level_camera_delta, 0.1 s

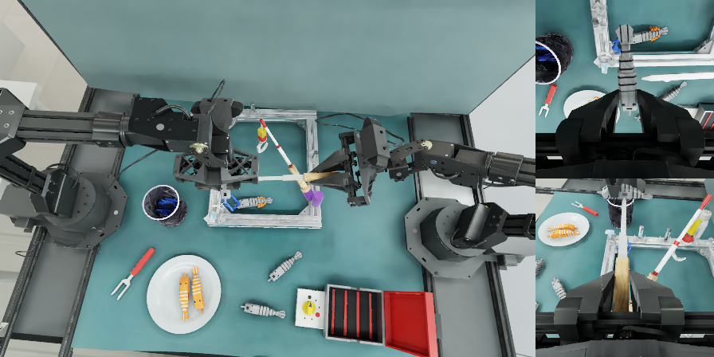R 104 593 235, -91 41 -5, -5 0 100, 15. L -86 579 213, 3 100 0, 100 -3 -2, 20. Camera 802, 1 93 36, 100 -1 0

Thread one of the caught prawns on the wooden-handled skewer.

R500500500500500500485 L496496498500501499484
